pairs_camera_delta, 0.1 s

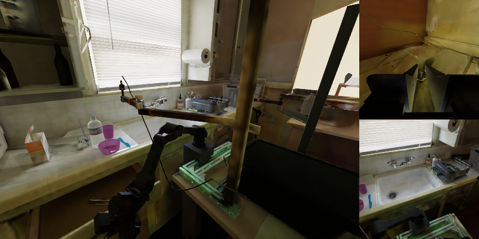R -280 449 541, -65 76 3, -56 -45 -70, 16. Camera 643, 1 -94 -35

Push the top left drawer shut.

position x=-12 y=-5 z=+14 rotation rx=+0.6 ry=+0.4 rz=+0.8 grip=-1
